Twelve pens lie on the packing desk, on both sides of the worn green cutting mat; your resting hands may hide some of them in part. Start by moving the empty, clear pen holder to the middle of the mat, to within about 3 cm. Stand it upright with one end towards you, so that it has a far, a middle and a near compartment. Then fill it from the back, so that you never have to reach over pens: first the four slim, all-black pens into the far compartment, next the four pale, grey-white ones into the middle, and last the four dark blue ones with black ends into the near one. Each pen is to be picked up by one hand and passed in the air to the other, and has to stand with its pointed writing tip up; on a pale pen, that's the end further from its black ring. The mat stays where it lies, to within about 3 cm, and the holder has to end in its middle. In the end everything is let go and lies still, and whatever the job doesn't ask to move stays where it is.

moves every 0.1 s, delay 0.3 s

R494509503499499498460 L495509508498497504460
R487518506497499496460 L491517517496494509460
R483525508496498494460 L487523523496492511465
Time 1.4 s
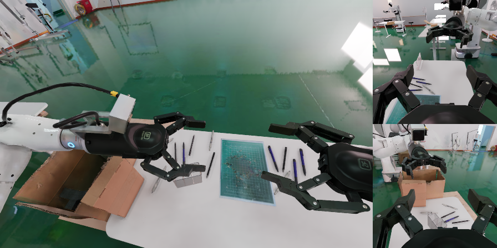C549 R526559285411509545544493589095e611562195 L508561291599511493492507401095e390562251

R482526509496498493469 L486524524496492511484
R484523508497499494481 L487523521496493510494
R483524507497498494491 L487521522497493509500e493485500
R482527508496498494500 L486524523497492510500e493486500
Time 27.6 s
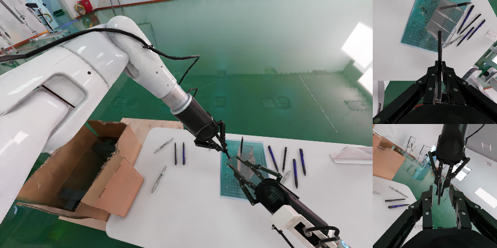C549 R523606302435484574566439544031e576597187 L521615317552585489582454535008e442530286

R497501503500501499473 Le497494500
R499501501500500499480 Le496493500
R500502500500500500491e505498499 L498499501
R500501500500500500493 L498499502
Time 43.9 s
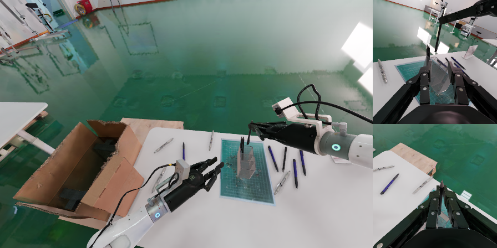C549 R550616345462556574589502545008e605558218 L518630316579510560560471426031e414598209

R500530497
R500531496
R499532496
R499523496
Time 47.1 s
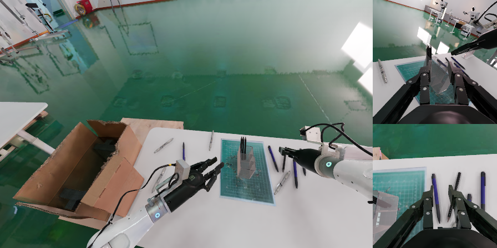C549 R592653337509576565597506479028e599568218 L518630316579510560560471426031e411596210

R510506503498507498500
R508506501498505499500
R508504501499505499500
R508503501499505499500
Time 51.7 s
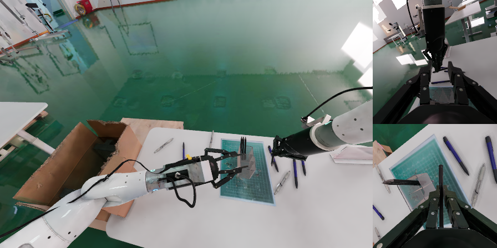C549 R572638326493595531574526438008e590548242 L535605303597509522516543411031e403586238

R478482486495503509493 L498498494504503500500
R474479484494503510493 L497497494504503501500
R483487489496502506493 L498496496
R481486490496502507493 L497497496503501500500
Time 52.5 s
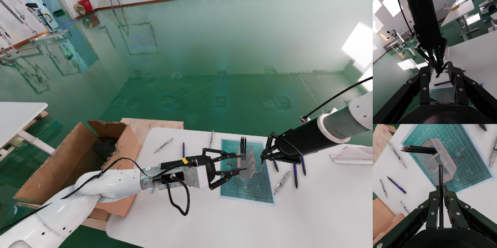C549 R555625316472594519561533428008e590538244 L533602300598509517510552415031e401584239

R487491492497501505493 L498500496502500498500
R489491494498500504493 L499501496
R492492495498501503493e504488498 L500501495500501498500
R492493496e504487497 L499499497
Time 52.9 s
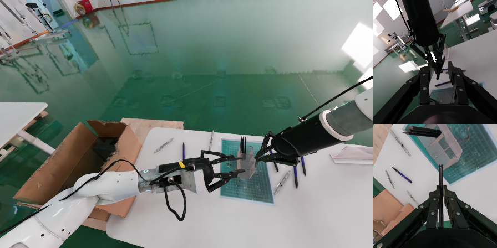C549 R548620312465592515556534425008e591533244 L532602298598508517510555417031e401585237

R495494497499501502493 L500499498
R494495497 L500498498501500499500
R496495496499500502493 L500499498
R494494496499500503493 L500500497500500498500
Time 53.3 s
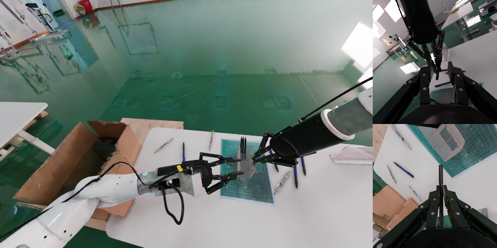C549 R545617310461591513554534423008e592530244 L531603297598506517511555417031e402586236

R497496498e501490499 L500501498
R499498499e501490499 L500501498
hold
hold
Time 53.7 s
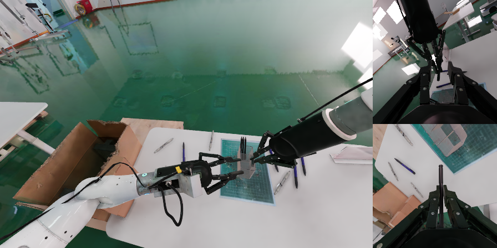C549 R543616309458590512553535423008e592529244 L531603297598505517512556418031e402586235

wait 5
Le510509493
Le520517488
L501501499e527520487
L502501498e530519489
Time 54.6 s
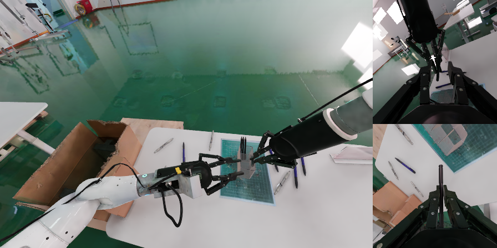C549 R543615309458590512553535423008e593527243 L530603297598504517512556418031e404588234

L502501499e532517492
L502500498
L502500499
hold
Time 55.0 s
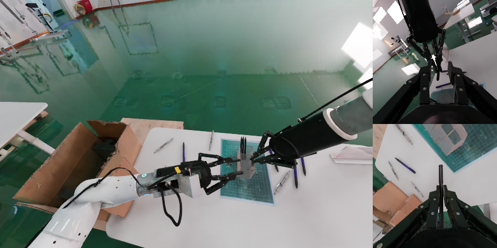C549 R543615309458590512553535423008e593527243 L530603297598504517512556418031e413594230

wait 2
L509501501501501499500
L518501502502501498500
L522500502
L521500504
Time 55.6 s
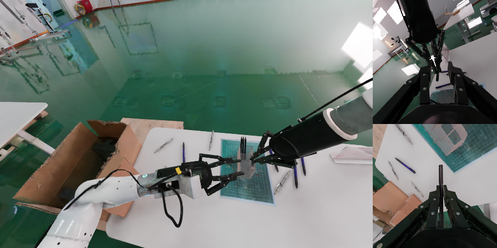C549 R543615309458590512553535423008e593527243 L531603297599504517512556418031e418597229

Re500492500 L514499504501500500485
Re500491500 L508499502501500500485e496498504
L504500502500500500473e492496503
L500500502500500500480
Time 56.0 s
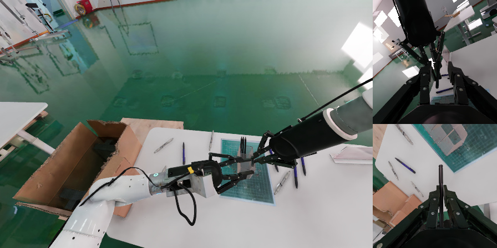C549 R543615309458590512553535423008e593527243 L539603297599502516512557419029e423598231

L499501501500500501491
L499501500500500501493
R500500501500500499519 L499502500500500501493
R500500501500500499519 L499502500500500500493
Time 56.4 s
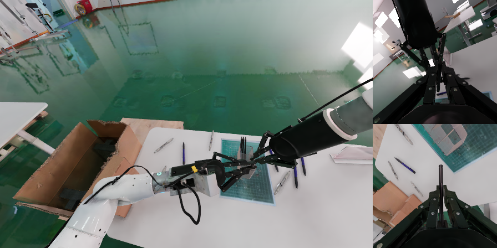C549 R543615309458590512553535423008e593525243 L541603298599501516512557419008e422597232

R506497502500500499515
R512493503500501498500
R517499502500500496500e500488499 L504501507497499502493e492495507
R519506501501499495500e500490499 L507503515493498503493e491493512
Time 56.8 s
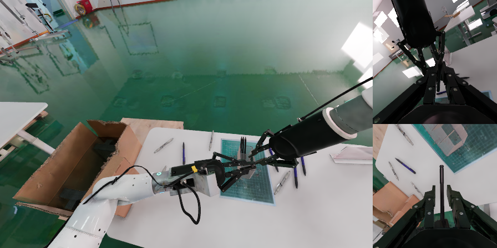C549 R543615310459590513553535423024e593524243 L540603298599502516512557419008e422597233

R521514500500500494500 L509504524490497504493
R523519500500499492500 L511506528487496506493
R524525498499498491500 L513506531487495506493
R524528497499498491500 L513507533488494506493
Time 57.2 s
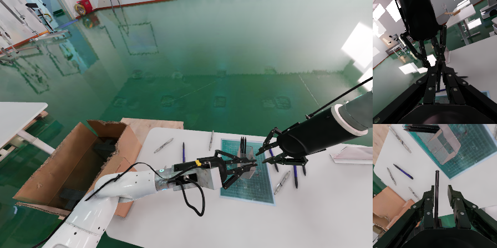C549 R551615311464592513555533423025e592521243 L543605302598506517512550414008e420595236

R516520498499499494500 L509505522492496505493
R515521497499499494500 L509502521493496504493
R518526497499498493500 L510506527490494505493
R517525495499498494500 L509503526492495505493e503485524
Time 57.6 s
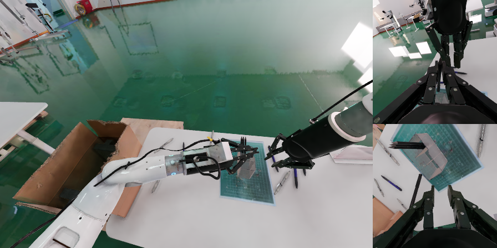C549 R560624310475596512560526424025e591523244 L548608313596517522515532407008e422592245

R517524496499498493500 L511502523493495504493e504484524
R520528496499498492500 L509506527490493505493
R516526496499498493500 L508505525492494505493
R516526496499498494500 L509502524493494504493
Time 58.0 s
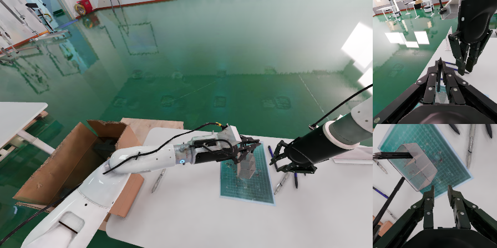C549 R567633310483598511563520425025e591526244 L552610322593526525520519404008e424587253

R518529496499498493500 L510504524491492504493
R516525495499499493500 L509502521493494504493
R512522496499498494500 L508501518495494504493
R511521497499498495500 L507503516494494503493
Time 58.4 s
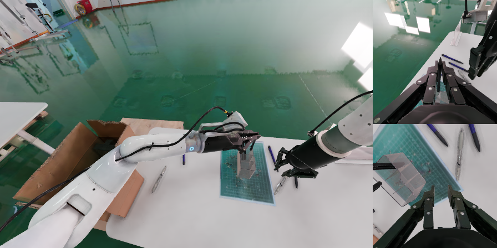C549 R575644309493599510567512427025e590530245 L555613332588536530530505405008e428581261

R511519496499499496500 L507501513496495503493e510486514
R508514498499499497500 L505500510496496502493e506486513
R507512498499499497500 L504499509498497502493
R505511497 L502500509497496502493
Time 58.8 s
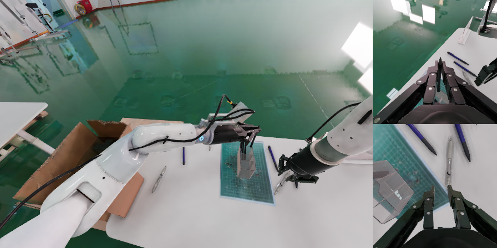C549 R580653307501600509569506428025e588534246 L558615339583544534539497408008e434577267

R504509497500499498500 L503500505498498502493
R504508498 L503500505499498502493
R504508498500499498500 L502500505498498501493
R505508497 L503500504499498501493e501490507
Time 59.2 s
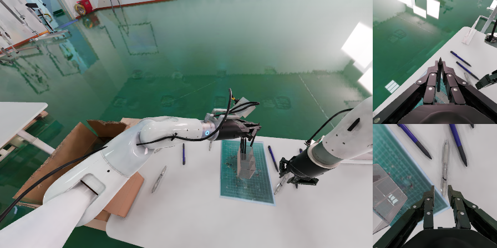C549 R583657307504600508570503429025e587536247 L560616343580548536544493410008e436573271

R504508497499500498500 L503500505498498501493e500489508
R503506498 L500498505
R500503499 L500497503
R499501498
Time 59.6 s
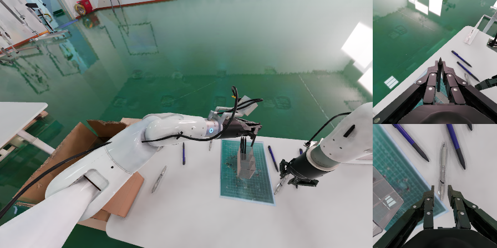C549 R585660307506599509570502429025e587538247 L561617344578550536547491412008e438571272

R499501498
R500501498
R500501498
R500501498
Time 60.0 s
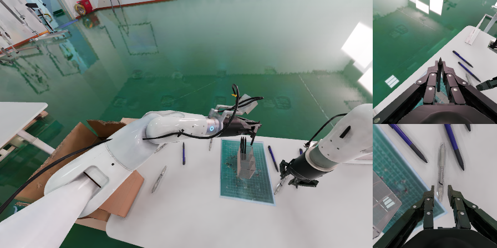C549 R585661306507599508570501429025e586538247 L561616345578551537547491412008e438569274

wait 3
R500511498501500501500 L499514498500499501493
R499521498501499503500 L498528496
R499524497 L497539493
R498520501501501502500 L497539495
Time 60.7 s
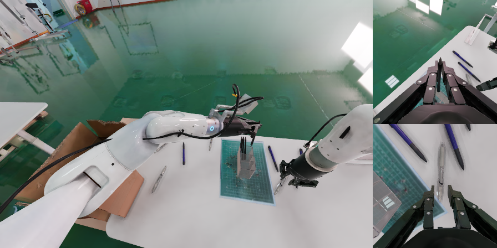C549 R585661306507599509570501429025e587539247 L561617346578551537547491412008e438570273

R495517502 L498533495
R497514501 L500532494
R496512501 L500534495e505508493
R497507501 L500524495e502503497
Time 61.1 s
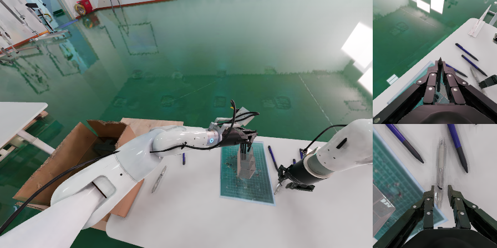C549 R585670306505599510571504429025e587544246 L560630344577552537548493412008e439575269

R497504501500500501491 L500516497
R498503502500500501491 L500515499
R497503500500500500477 L499515498
R496501500500500500482 L500508499
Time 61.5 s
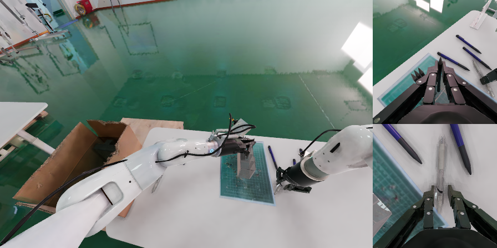C549 R585674306504599510571504429024e585547246 L560641342577552537547492412008e440578267

R498501500500499500491 L500502501499500499514
R499501500500500500491 L499502500499500500511
R498497499500500501491 L495498498499499500509e491495504
R499493499 L493492497
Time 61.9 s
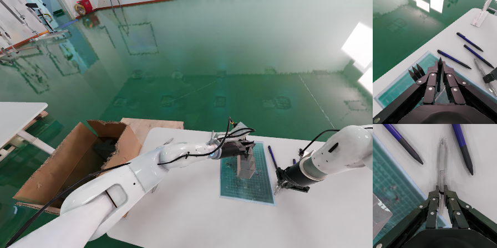C549 R585674306504599510571504429010e585548246 L560645341577551537547492412008e441580266

R500484500502499501491 L483486498501501500500
R500477501503498502491 L477482496500502500500
R503477503507494505491 L476482496499502500513
R502480504511492508491 L478482497499501500513
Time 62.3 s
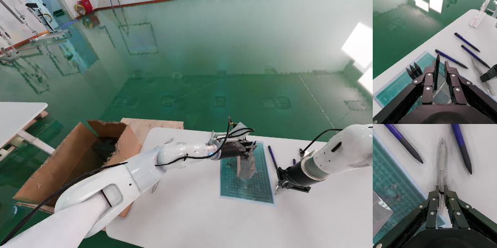C549 R584672306503599510571505429010e587546244 L559643339578551536547490412018e438578267

R502483504514491509491e542503453 L481482497498501500509
R500484505515491509491e536508450 L482483497
R500486503516493507491 L484482498499501501500
R497486503516493507491 L486484499499502501500e486484507
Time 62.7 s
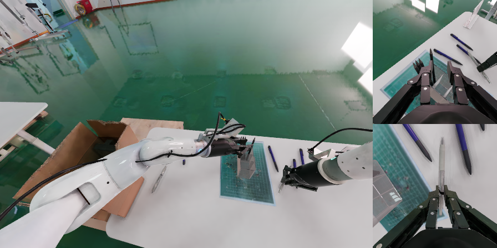C549 R584663307494597522577519439010e600542234 L552635336579551533544488411029e428575268

R493486503516492507491 L487484500498501501500
R492485504517494507491 L488485499497501501500
R488485504517495505491 L489485499498501502500
R487484504517495504491 L489485499498501502500
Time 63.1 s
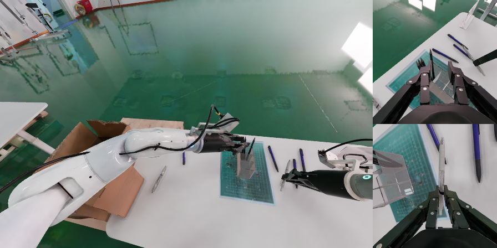C549 R583657308480589542581539457010e612546214 L547628335580553530542487410031e422569270

R482482506518494503491 L491486499
R481481507517496503491 L491487500498501501500
R477481508517496502491 L492487500
R476480509518496501491 L492486502498500501500
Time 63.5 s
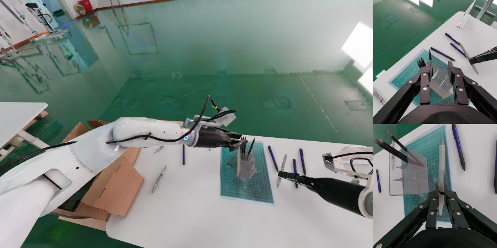C549 R577650309469574560583552478010e615553198 L543622333579555526541485410031e419563272

R473480510518496501491 L493488499
R471480511517497500491 L494487501498500502500
R481487507510499500491 L495494500
R481488508510499499491 L497493501
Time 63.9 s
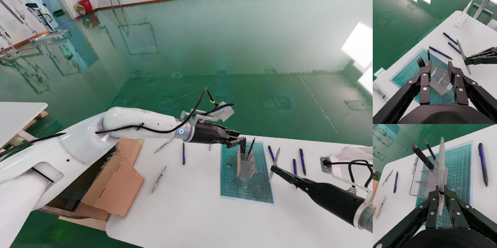C549 R568642312464556575584554500010e612563187 L541616333579557524540483410031e418559274

R478483514515499496491 L496493499498500501500
R478489509510499499491 L496493501
R480490511510500497491 L496494502
R479486516514500494491 L496494500499500501500
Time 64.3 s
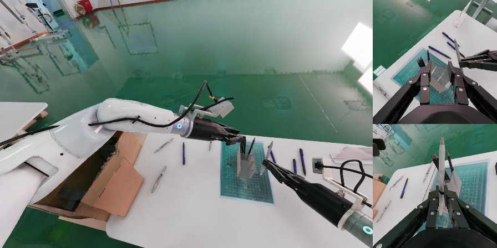C549 R559635316463542583586550514010e604574181 L539613332578559522540482410031e417556276

R478490510510500497491 L497494501
R484492509509501497491 L497495501499500501500
R485491511510501495491 L497497500
R483493510508501496491 L498495501
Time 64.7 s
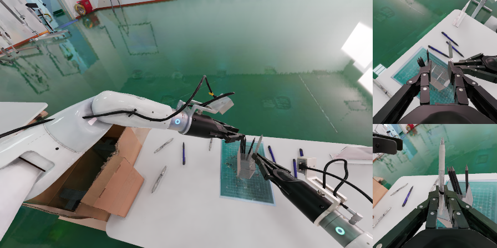C549 R550630321464529589588541523010e593586179 L539610332577560521539481410031e417553277

R488495507506501497491 L499497500
R492496506505501497491 L499498500499500501500
R492497505504501498491 L498498500
R492497505504501498491 L499498500
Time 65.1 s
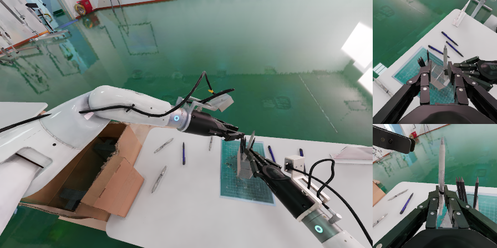C549 R544627325466520592591532526010e583593179 L538609332577561521539481410031e417552277

R494498504503501498491 L499499500
R494497503503500498491 L499498500
R495497504503500498491 L499498500
R494498504503501499491 L499498500
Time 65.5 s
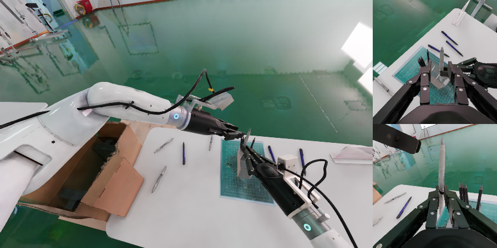C549 R541626327468516594593526527010e576597179 L538608332576562520540481410031e418551278

R496498502
R498500500e501500500 L498500501
L498500501
L498500501
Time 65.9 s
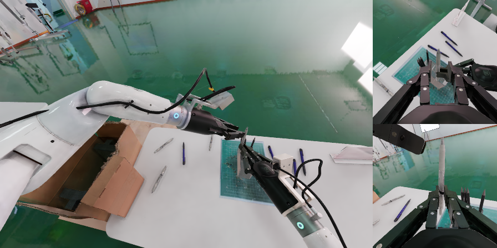C549 R539625328469513594594523527010e572599180 L538607332576562520539481410031e418550278

L498500501
L498500501
hold
hold
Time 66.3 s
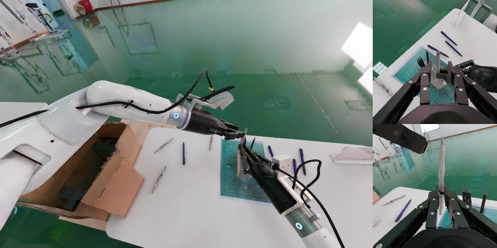C549 R538625328469512594593523527010e572599180 L538607332576562520539480410031e418550278

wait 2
L508506503498500500500
L515512505
L520512503
L519513502
